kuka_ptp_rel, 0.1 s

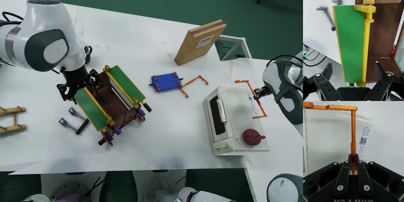R joints -25 -2 -3 -107 -9 108 -33, 497 -670 273, 1 -16 -99, 17 -97 16, 12. L joints -24 -4 0 -107 -13 92 -58, 433 159 275, -25 -13 -96, 62 -79 -5, 85. Camera 150 11 868, 43 -18 -89, -2 -98 19

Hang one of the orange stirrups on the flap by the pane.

R: PTP_REL {A1 -0.03, A2 -0.05, A3 0.05, A4 -0.07, A5 0.02, A6 0.04, A7 0.01}
R: GRIP(0.1)
